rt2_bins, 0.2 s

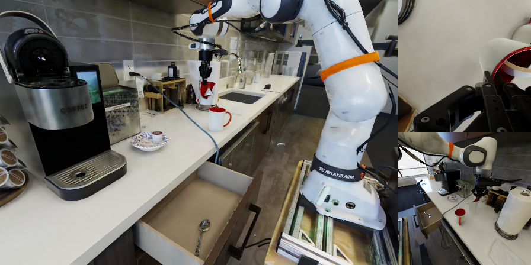R 640 -259 418, -5 1 -100, -81 59 5, 7. Camera 72 659 590, 49 -77 -40, -83 -56 6

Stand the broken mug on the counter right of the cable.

0 128 112 114 129 127 121 254
